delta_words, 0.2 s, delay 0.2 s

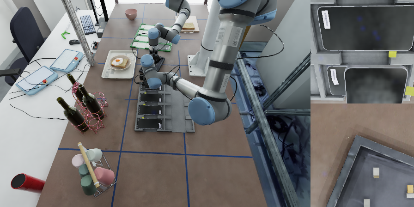R -21 972 1102, 0 100 0, -100 0 -4, 16. L -44 909 850, 2 94 35, -100 1 5, 76. Camera 995, -1 82 58, 100 1 0

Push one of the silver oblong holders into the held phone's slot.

R right 1 down 6 tipaway 0 close 1 L right 0 tipaway 0 close 40
